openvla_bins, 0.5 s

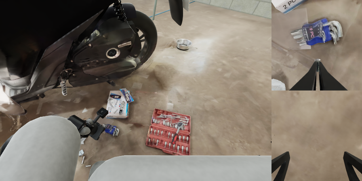R 551 337 567, 10 50 86, 94 24 -24, 85. L -186 218 720, 24 40 89, 83 39 -40, 4. Base. Camera 752, 0 -70 -72

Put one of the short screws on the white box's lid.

128 128 128 128 128 128 243 134 98 159 125 92 95 1 128 128 128
